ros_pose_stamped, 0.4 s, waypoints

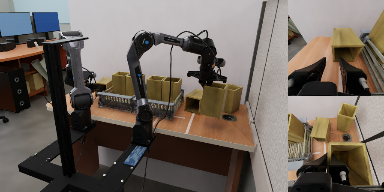R 222 -374 187, 48 -3 -87, -12 -99 -3, 7. L 312 317 60, 87 10 -48, 11 -99 0, 38. Camera -770 -462 515, 87 35 -36, 37 -93 0
right_pose: {position: {x: 0.2223, y: -0.3744, z: 0.1874}, orientation: {x: 0.966, y: -0.061, z: 0.251, w: 0.002}}
right_gripper: {position: 0.0074}
left_pose: {position: {x: 0.3124, y: 0.3174, z: 0.0597}, orientation: {x: -0.859, y: -0.050, z: -0.508, w: 0.028}}
left_gripper: {position: 0.0380}

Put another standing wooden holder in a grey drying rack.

right_pose: {position: {x: 0.2541, y: -0.2307, z: 0.2261}, orientation: {x: 0.972, y: -0.035, z: 0.231, w: -0.024}}
right_gripper: {position: 0.0000}
